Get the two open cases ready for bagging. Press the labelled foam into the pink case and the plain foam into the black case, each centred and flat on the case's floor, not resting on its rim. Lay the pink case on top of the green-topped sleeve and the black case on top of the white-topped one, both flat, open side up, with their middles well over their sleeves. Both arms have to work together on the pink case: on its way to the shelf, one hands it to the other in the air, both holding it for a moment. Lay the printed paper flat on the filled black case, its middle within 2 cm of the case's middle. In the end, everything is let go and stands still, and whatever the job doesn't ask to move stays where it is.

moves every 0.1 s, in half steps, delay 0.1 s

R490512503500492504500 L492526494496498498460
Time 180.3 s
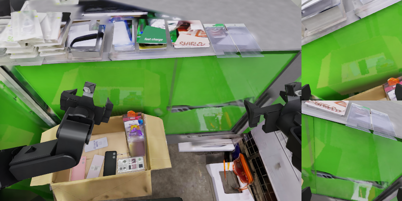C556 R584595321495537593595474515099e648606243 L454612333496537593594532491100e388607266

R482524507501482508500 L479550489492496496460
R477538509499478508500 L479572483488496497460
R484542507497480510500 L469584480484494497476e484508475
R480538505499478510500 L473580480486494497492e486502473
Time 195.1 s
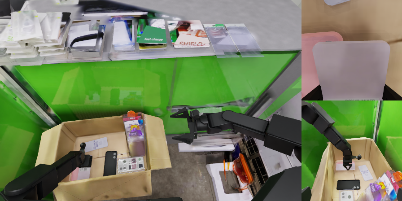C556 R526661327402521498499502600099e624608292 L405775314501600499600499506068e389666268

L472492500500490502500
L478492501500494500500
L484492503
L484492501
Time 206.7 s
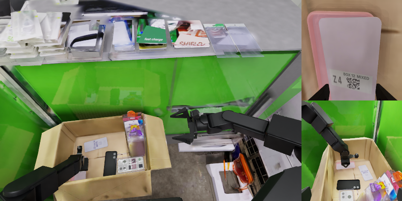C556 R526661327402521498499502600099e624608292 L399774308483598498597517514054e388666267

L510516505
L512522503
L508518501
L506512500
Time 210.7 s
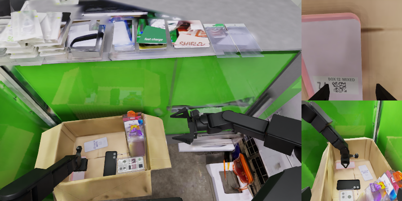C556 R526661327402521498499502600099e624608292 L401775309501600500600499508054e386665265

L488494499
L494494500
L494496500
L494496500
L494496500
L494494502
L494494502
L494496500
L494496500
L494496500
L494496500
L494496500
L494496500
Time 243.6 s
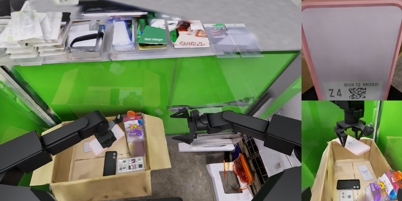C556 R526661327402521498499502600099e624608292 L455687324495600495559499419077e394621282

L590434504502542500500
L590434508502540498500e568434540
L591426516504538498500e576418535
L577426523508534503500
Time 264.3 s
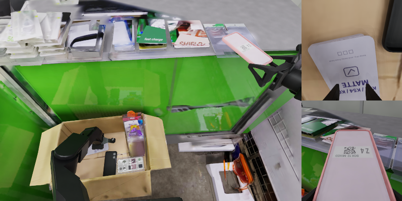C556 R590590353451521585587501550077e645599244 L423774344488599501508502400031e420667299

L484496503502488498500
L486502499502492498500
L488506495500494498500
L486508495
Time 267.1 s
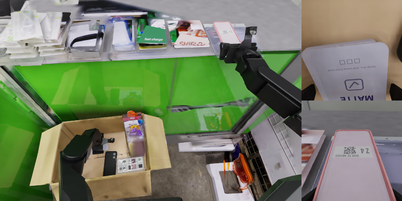C556 R585606397495522597600499506077e620586281 L421781344491600501515502401088e425672300

R511518509 L500504498
R512512507 L500504498
R512510507 L500504498
R512510505 L500504498
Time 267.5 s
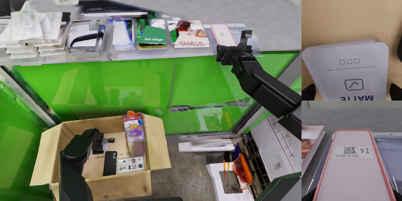C556 R584610399494521598600500506077e620589284 L421781344491600501515502401088e425672300

R514514503 L500504498
R512520503e512522505 L500504498
R512524503e514522505 L500504498
R508522501 L502504498
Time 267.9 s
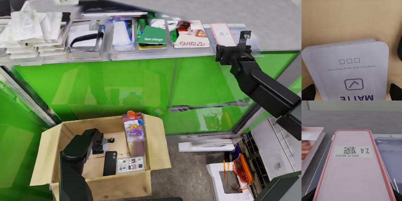C556 R583610400495519598600499505077e620591285 L421781344491600501515502401088e425672300

R516518499 L504502498
R516518499
R516518499 L504502498
R516518499 L504502498
R516518499 L504502498
R514518499
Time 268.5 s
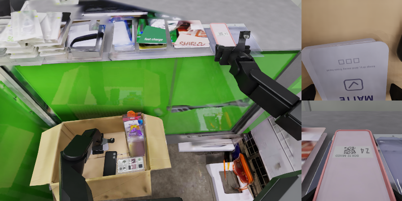C556 R583610400494519598600500506077e621592285 L421781344491600501515502401088e426673300

R512516501 L504502498
R510516501 L504502498
R510516501 L504502498
R510516501 L504502498
R510516501 L504502498
R510516501 L504502498
R510516501 L504502498
R510514501
R510514501
R510514501
R510514501496502500514
R508514501496502500513
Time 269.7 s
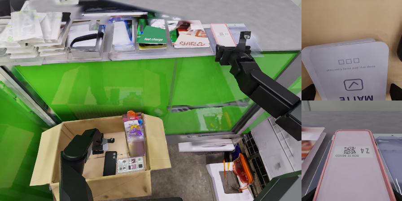C556 R584610400494519598600500506079e621592285 L421781344491600501515502401088e426673300

R508514501496500498510
R498514500
R500514500
R500514500
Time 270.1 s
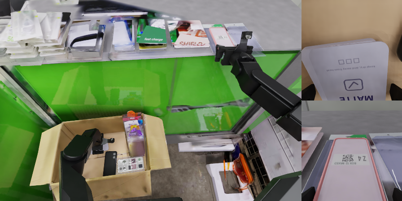C556 R585610400495519598600500505089e622592285 L421781344491600501515502401088e426673300

R499494488
R496474476498500500500
R493456447
R491438425504496498500
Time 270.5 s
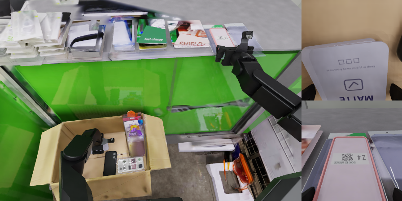C556 R586610397496522598600500504089e623592283 L421781344491600501515502401088e426673300

R489438413506494498500
R489436415508496499500
R487448417506496498500
R486458443508494499500
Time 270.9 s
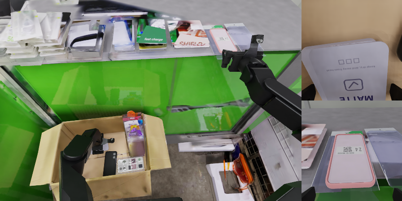C556 R586605383496523597600501504089e629590273 L421781344491600501515502401088e426673300

R480464441508488499500e529508458
R480470431506484498500
R475462412508480503500
R478448436512486501500
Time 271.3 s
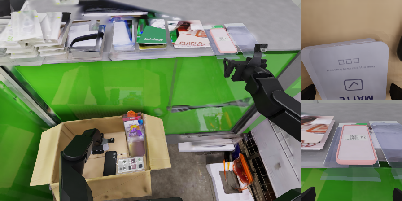C556 R585606372490525596599500510089e635592266 L421781344491600501515502401088e426673300

R464462442510478499500
R454482437508468499500
R470482442508474501500
R469484446508474503500
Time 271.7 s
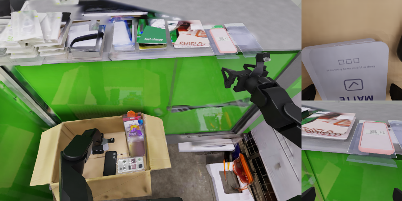C556 R580607362475525594597501526089e640597258 L421781344491600501515502401088e426673300

R453488445510464501500
R450496437510460501500
R458502441508462503500
R453508445506460500500
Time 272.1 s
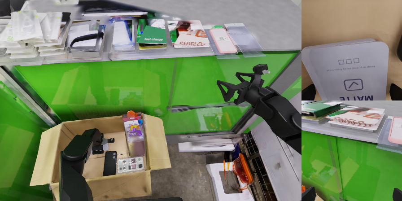C556 R572610352452523585587501549089e645603253 L421781344491600501515502401088e426673300

R453516447504462500500
R474508470504478500500
R472512472504478500500
R458520465504468500500
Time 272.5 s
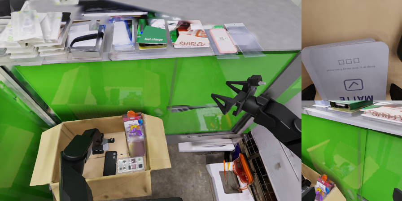C556 R564615343434522571573501568089e647608251 L421781344491600501515502401088e426673300

R473520478502480500500
R475524482502482500500
R462530474504472500500
R469534482500478500500
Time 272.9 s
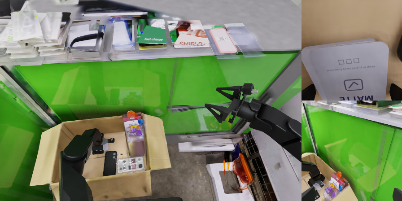C556 R557620337421521558559500581089e647609252 L421781344491600501515502401088e426673300

R467538488498478500500
R459536485502472500500
R460542491500476496500
R458546497500478496500
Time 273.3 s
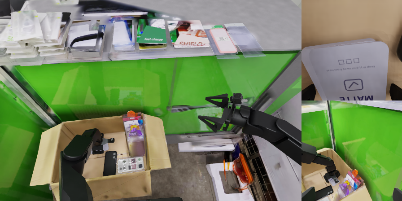C556 R550629332412520543544502590089e646610257 L421781344491600501515502401088e426673300

R456544497502476498500
R452558499500476498500
R470534504500486498500
R470534504500486498500
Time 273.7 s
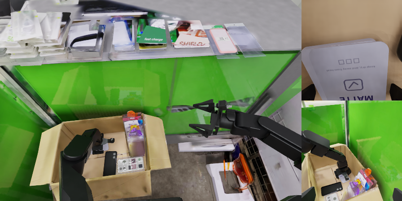C556 R542640329406520528529502596089e642609267 L421781344491600501515502401088e426673300

R462536502504480500500
R454550501500478496500
R456544503502480498500
R464532506504482500500
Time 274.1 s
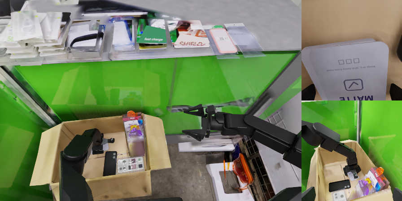C556 R536649328403521516517502599089e637610277 L421781344491600501515502401088e426673300

R468532506502484498500
R479510509504492498500
R481504509504494500500
R480504507504492500500
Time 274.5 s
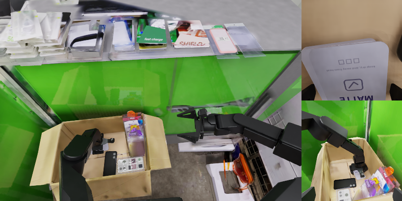C556 R532656327403521508508503600089e633611284 L421781344491600501515502401088e426673300

R476510504504490498500
R478502505506490500500e470480528
R484496507506494502500e473476522
R486506507504494496500
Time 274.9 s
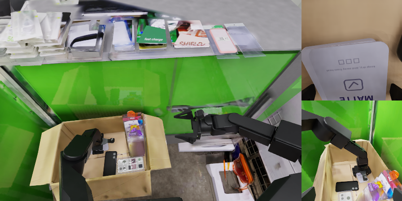C556 R529660326402519503503504600089e630612288 L421781344491600501515502401088e426673300

R485492509506494498500
R483490511508494499500
R486494507506494498500
R488488507506496500500
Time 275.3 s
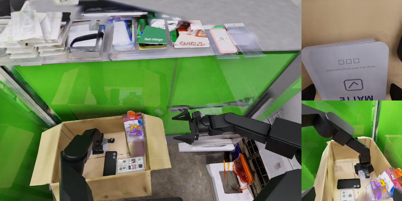C556 R528662326402521500501503600089e627611290 L421781344491600501515502401088e426673300

R491486509506498500500e484480507
R492486507e484480507
R494492508504498496500
R491480509508498499500
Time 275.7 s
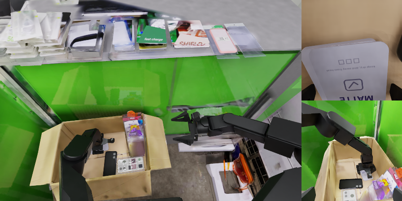C556 R528664326402520499500505600089e626611292 L421781344491600501515502401088e426673300

R491478511508498499500
R491478509508498499500
R491478511508498501500
R493478510508498501500
R493480510508498499500
R491480509506498498500
R491480509506498498500
R491480509508498499500
R493480510508498501500
R493478510508498501500
R493480510506500498500
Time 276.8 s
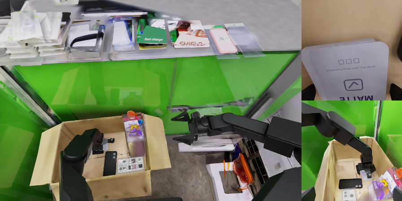C556 R527664326402520499499504600089e626610292 L421781344491600501515502401088e426673300

R493480510506500498500
R494480508508498501500
R492478507508498501500
R494478508506498500500
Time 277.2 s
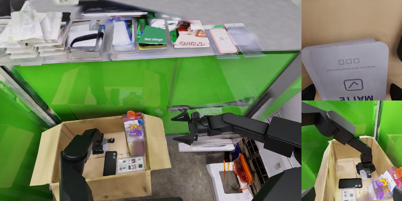C556 R527664326402521499500504600089e626610292 L421781344491600501515502401088e426673300

R494478508506498500500
R493480510506498498500
R493480510508500499500
R493480510508500501500
R492478507506498500500
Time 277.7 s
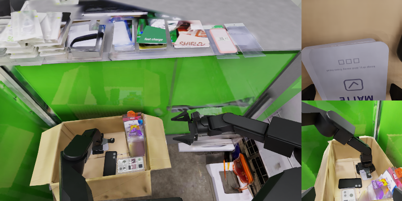C556 R528664326402521499500504600089e626610292 L421781344491600501515502401088e426673300

R492478505506498500500
R494480506506498498500
R492480505506498500500
R492478505508498501500
R492480505506498500500 L502502498500500500495
R492478505506498500500 L502502498500500500495
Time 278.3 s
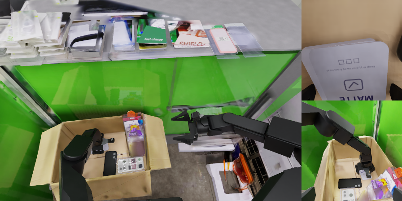C556 R528664326402521499500504600089e626610292 L421781344491600500515502401087e426673300

R492480505506496498500 L502502500500500500492
R494480506506498498500 L502500502502500500492
R492478507508498501500 L502500504502500500492
R492478507508498501500 L502500506504500500492
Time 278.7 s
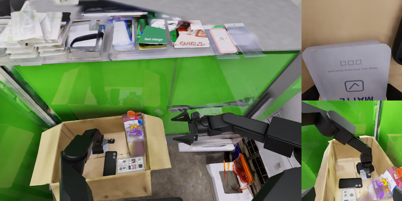C556 R528664326402521499499504600089e626610292 L421781343490600499514500401077e426673300

R492478507506498500500 L499500508504500500492
R492478507506498500500 L499500508504498498492
R494480508506498500500 L497498508506498498492
R494480508506498498500 L497498508504498500492
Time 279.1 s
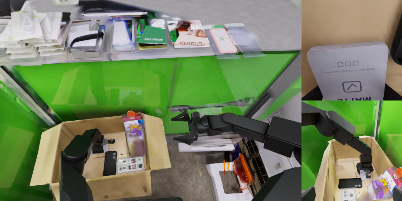C556 R528664326402521499500504600089e626610292 L421781343490600498514500401069e426673300

R494480508508498499500 L497498508504498500495
R493480510508498501500 L496498508504498500495
R491478509506500500500 L502472506504498498506
R493478510506500500500 L502446506504496496500
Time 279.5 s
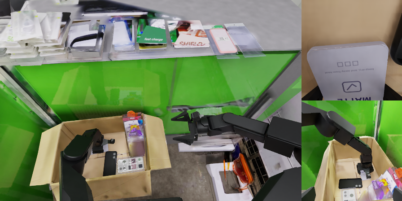C556 R528664326402521499499504600089e626610292 L421781343488599499514500401069e424672299

R494480506508498499500 L519426487503486492500
R494480506508498501500 L517410483504474496500
R492478505506498500500 L531428480506472492500
R492478505506498500500 L542450477504470492500
